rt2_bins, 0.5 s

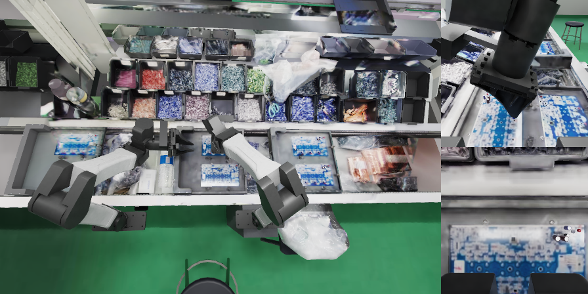R 283 -114 137, 34 0 -94, 0 -100 0, 3. L 280 5 192, 5 -97 -22, -100 -5 1, 24. Camera 36 -67 956, 31 -6 -95, -1 -100 6

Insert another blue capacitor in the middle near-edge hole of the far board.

0 128 127 126 128 129 128 255 128 128 128 128 128 128 174
